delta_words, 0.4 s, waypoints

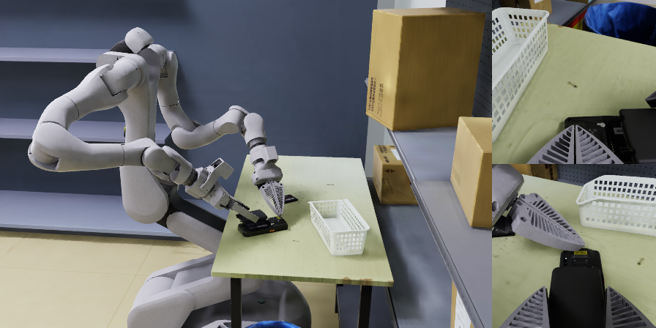R 11 752 1602, 71 63 31, 39 1 -92, 64. L 108 766 1643, 26 66 -70, -94 0 -35, 0. Camera 813, 0 34 94, 100 0 0

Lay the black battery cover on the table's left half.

R left 35 up 9 away 18 ccw 1 tipright 1 close 11 L left 1 up 11 away 6 tipaway 1 tipleft 1
